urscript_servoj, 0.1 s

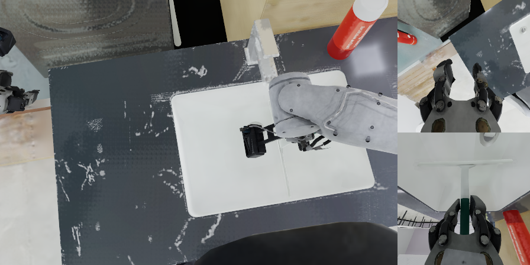R joints 5 -51 -18 -97 -17 -26 87, 399 -233 25, 1 -29 -96, 100 -1 1, 22. L joints 12 -25 -27 -90 6 -8 -68, 528 331 199, 43 -26 -86, -50 -87 1, 44. Camera 188 41 928, 27 -4 -96, -16 -99 0
servoj([0.0952, -0.8905, -0.3192, -1.6938, -0.2955, -0.4612, 1.5146]) # right
rq_move(208) # right
servoj([0.2021, -0.4354, -0.4786, -1.5741, 0.0963, -0.1416, -1.1872]) # left
rq_move(161) # left

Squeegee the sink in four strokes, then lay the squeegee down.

servoj([0.3247, -1.0417, -0.5768, -1.6803, -0.1627, -0.3941, 1.5306]) # right
rq_move(255) # right
rq_move(160) # left
